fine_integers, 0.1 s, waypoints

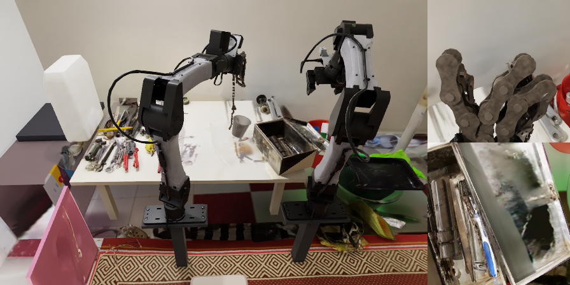R 275 -280 297, 45 -1 -89, -3 -100 0, 94. L 426 4 343, 83 -46 -32, -49 -87 0, 22. Camera -541 120 730, 78 -2 -62, -3 -100 0
27505,-27974,29663,30513,-396,7242,9400,42564,365,34337,22574,-5939,16278,2217

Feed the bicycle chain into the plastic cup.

27502,-27971,29670,30513,-396,7244,9400,42365,521,36707,21825,-5764,17103,0
